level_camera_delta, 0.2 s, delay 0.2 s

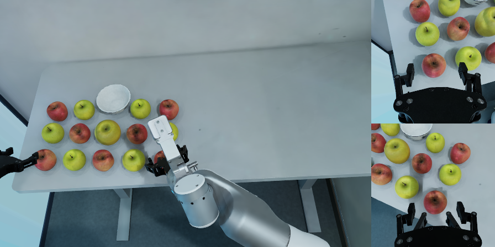R -114 737 350, -34 65 68, 89 1 45, 70. L -499 736 368, 18 64 75, 97 0 -23, 71. Camera 874, -7 85 51, 100 8 0

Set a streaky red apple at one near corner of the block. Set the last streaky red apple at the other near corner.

R500493499501500500501 L499494498500500500501
